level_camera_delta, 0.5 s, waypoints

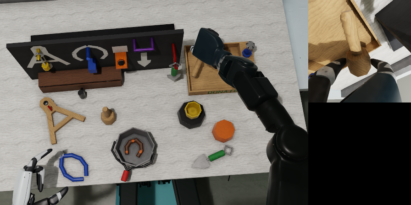R 151 1144 528, 1 89 45, -84 -24 48, 44, tips -5 60 201, 1 118 199, -12 80 139, -35 88 135, -57 99 133. L -250 1068 157, 92 2 40, -39 -23 89, 96, tips -19 50 164, -10 191 168, 5 111 123, 28 117 119, 51 127 115. Camera 1231, 0 95 30, 100 0 0

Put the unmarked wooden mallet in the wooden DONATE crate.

R503538497501496500456t500499500i500501500
